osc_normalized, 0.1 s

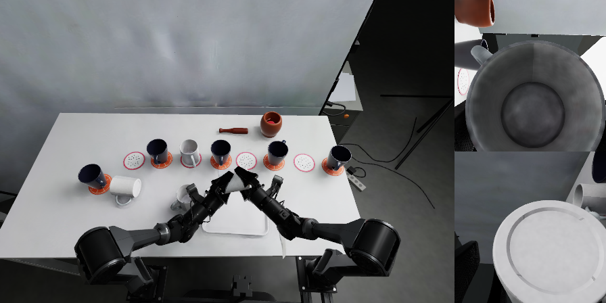R 276 -32 225, 77 64 -1, 4 -5 -100, 99. L 268 3 214, 77 -64 4, -1 5 100, 80. Camera -94 26 952, 55 -2 -84, -4 -100 0

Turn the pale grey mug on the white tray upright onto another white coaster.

[-0.034, -0.032, 0.001, 0.000, 0.000, 0.000, -1.00, 0.000, -0.001, -0.003, 0.000, 0.000, 0.000, 0.22]
